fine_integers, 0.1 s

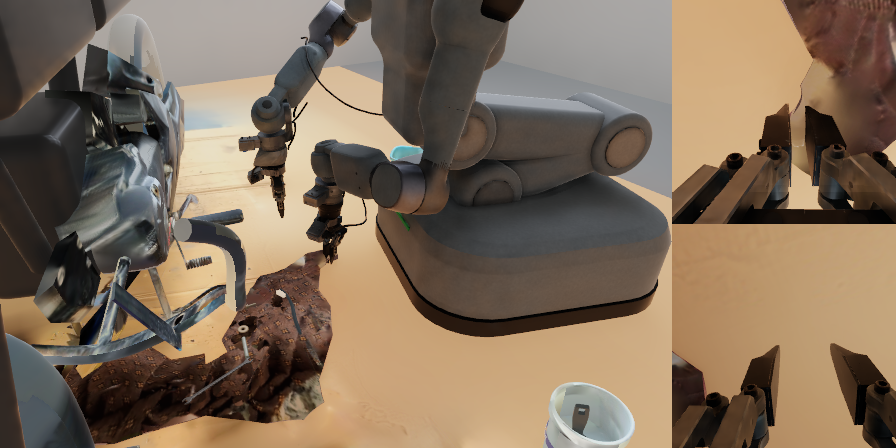R 290 -305 81, -7 1 -100, -6 -100 0, 36. L 186 -111 19, 0 -1 -100, 71 -71 1, 9. Camera 424 1037 800, -19 -85 -49, -98 22 0
29008,-30483,8099,-31325,935,1075,3566,18561,-11082,1936,28900,11957,-32,909

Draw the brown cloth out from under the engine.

28980,-30478,8087,-31334,925,1079,3554,18836,-11578,1824,28896,12143,84,0
